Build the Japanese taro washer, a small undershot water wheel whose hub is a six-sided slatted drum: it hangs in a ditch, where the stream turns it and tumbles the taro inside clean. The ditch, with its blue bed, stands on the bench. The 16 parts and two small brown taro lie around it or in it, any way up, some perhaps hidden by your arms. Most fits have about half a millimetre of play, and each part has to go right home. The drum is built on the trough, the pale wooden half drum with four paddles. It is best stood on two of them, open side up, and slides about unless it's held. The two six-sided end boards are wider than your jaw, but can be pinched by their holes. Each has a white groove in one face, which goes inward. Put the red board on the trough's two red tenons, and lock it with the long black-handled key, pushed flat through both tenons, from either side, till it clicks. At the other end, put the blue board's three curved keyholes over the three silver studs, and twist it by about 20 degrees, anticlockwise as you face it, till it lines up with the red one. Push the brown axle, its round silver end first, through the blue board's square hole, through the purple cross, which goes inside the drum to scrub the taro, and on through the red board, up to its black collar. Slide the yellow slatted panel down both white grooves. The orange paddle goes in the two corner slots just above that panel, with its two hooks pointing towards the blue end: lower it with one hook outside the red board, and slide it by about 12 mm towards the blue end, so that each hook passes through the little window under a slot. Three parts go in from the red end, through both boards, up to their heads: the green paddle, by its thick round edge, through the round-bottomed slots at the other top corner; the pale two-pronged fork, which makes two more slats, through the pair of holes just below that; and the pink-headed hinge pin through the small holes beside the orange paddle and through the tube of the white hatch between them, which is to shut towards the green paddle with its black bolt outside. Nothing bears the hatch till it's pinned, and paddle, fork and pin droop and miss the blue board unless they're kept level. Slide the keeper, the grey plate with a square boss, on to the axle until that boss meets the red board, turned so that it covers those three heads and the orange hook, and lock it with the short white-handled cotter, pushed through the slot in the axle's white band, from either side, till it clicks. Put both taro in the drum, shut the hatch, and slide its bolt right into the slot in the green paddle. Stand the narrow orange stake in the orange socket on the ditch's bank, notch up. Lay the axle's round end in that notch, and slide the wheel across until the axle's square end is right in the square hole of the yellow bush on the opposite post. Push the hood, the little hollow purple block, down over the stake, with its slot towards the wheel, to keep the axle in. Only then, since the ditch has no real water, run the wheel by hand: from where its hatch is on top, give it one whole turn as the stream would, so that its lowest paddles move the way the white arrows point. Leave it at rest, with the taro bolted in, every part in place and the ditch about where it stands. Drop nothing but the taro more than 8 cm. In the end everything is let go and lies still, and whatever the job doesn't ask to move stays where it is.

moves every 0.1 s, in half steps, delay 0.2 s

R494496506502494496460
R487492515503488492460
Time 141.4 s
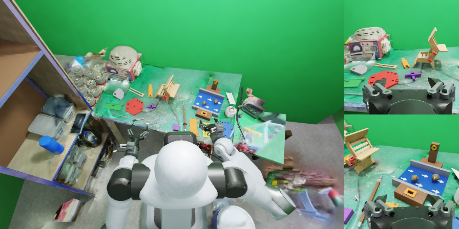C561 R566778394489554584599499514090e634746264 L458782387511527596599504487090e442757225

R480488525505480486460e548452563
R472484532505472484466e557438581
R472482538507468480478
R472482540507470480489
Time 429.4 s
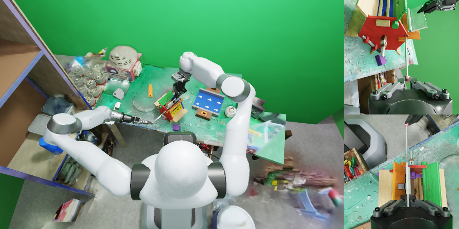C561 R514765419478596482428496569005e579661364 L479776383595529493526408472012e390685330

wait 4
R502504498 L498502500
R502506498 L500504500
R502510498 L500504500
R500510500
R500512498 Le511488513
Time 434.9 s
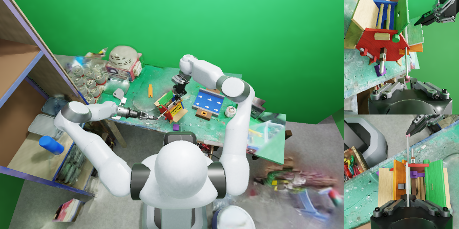C561 R515769419479596482428497569005e580664365 L487776391595530493528408473012e401680343

L504502504
L504502504
L504502504
L504502504e513496511
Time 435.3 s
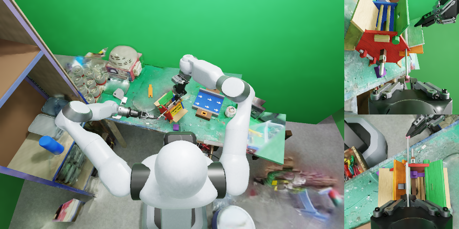C561 R515769419479596482428497569005e580664365 L488776392595530493528408473012e402680344

L504502506e513496511
L502502504
L502500502
L504500504
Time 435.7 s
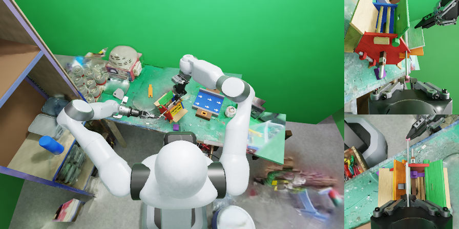C561 R515769419478596482428497569005e580664365 L489776393595530493528408473012e404680345

L504502504
L504502506
L504502504
L504502504
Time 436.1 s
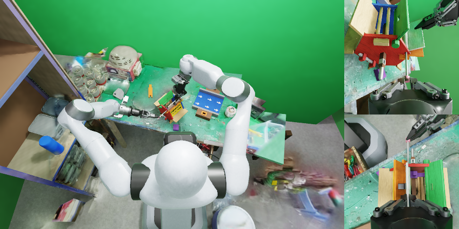C561 R515769419478596482428497569005e580664365 L490776394595530493528408473012e404680346

L504502504
L504502506
L504500506
L504500504
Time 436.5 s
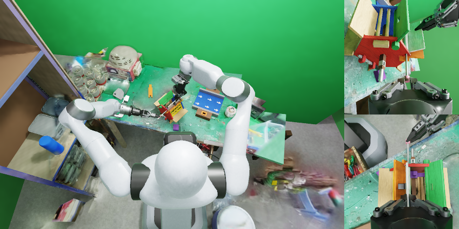C561 R515769419478596482428497569005e580664365 L491776395595530493528408473012e405680347

L504502506e513496511
L506502506e515496511
L504502504
L502500504
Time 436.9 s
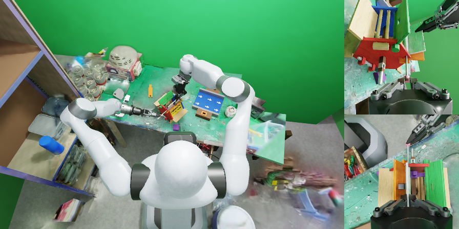C561 R515769419478596482428497569005e580664365 L492776396595530494528408473012e407680348

L502500504
L502502504
L504502504
L504500506
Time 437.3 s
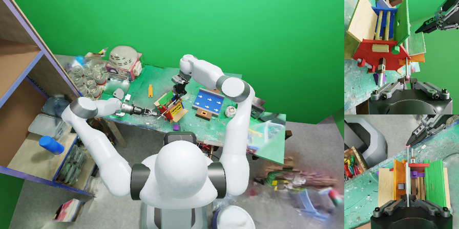C561 R515769419478596482428497569005e580664365 L492776397595530493528408473012e408680349

L504500506
L504500506
L504500506
L504502506
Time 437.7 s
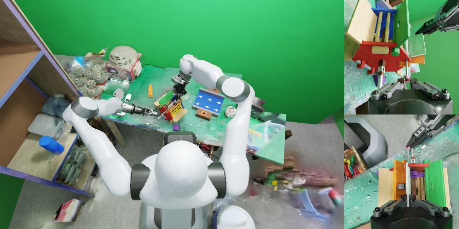C561 R515769419478596482428497569005e580664365 L493776398595530493528408473012e409680349

L504502506
L504500506
L504500506
L504500506
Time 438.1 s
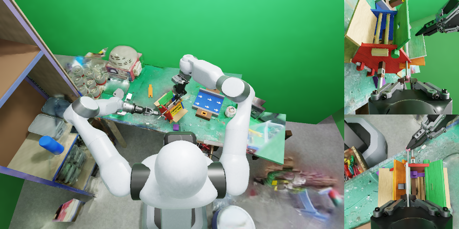C561 R515769419478596482428497569004e580664365 L494776399595530493528408473012e409681350

L504500506
L504500506e513498509
L506502508e515498511
L504502506
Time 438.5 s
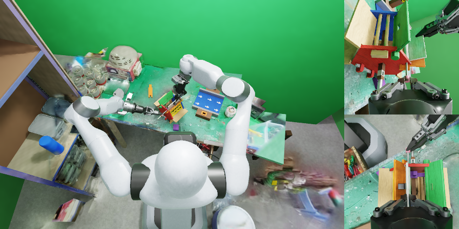C561 R515769419478596482428497569004e580664365 L495776400595530494528408473012e410681351

L502500504
L502500504
L502500504
L502500506
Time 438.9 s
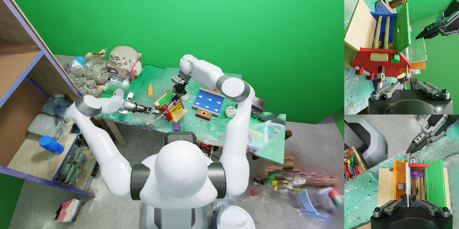C561 R515769419478596482428497569004e580664365 L496776401595531493528408473012e412680352

L502500506
L502500506
L502500504
L502500504
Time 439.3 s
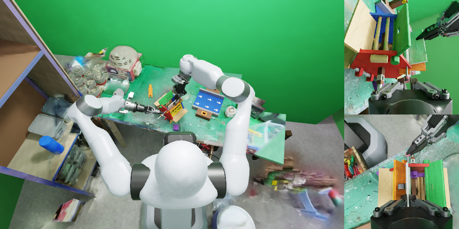C561 R515769419478596482428497569004e580664365 L497776401595531493528408473012e413681352

L502500504
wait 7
L500500502
hold
L500500502
L502500502
hold
L502500502
hold
L502500502
L502500502
L502500502
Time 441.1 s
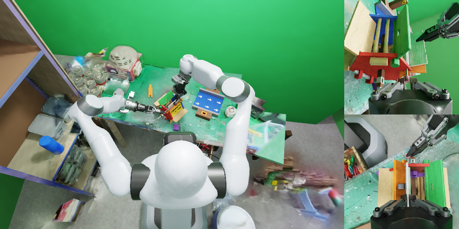C561 R515769419478596482428497569004e580664365 L498776402595530493528408473012e413681353

L502500502
Le510498507
L500500502e510496507
L500502500
hold
L500500502
hold
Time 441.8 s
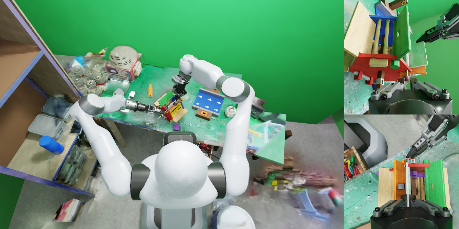C561 R515769419478596482428497569004e580664365 L498776403595530493528408473012e415681354

hold
L502500502
L502500504
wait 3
L502500502
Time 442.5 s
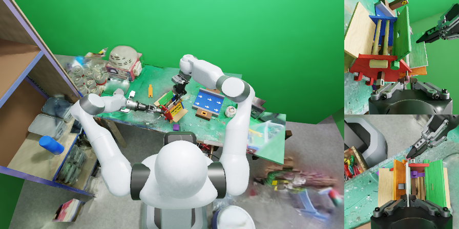C561 R515769419478596482428497569004e580664365 L499776404595530493528408473012e415681354

hold
L502500502
hold
L502500502
hold
L502500502
L502500502
L502500504
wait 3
L502500502
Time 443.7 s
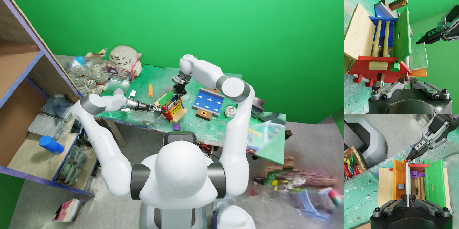C561 R515769419478596482428497569004e580664365 L499776404595530493528408473012e416681355

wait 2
L500500502
L502500502
hold
L502500502
hold
L502500502
hold
L502500502
hold
L502500502
hold
L502500502
hold
L502500502
hold
L500500502
L500500502
L502500502
hold
L500500502
L502500502e510498505
Le510498505
L500500502
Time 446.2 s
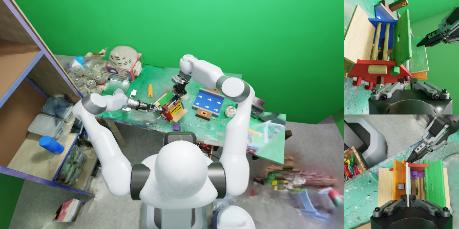C561 R515769419478596482428497569004e580664365 L501776406595530493527408473012e417681355

hold
hold
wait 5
L502500502500500500514
L502500502500500500506
